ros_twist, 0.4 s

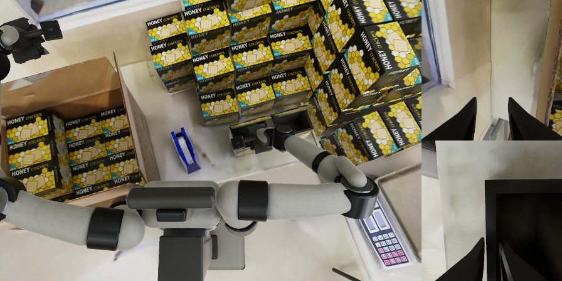R 250 -225 110, -1 22 -97, 96 26 5, 15. L 438 400 493, 42 -3 -90, -88 -24 -41, 31. Camera -63 -99 1176, 30 3 -95, -1 -100 -3

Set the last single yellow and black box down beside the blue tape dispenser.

right_twist: {linear: {x: -0.010, y: 0.000, z: 0.033}, angular: {x: 0.00, y: 0.01, z: 0.00}}
right_gripper: {position: 0.032}
left_twist: {linear: {x: 0.000, y: 0.000, z: 0.000}, angular: {x: 0.00, y: 0.00, z: 0.00}}
left_gripper: {position: 0.032}
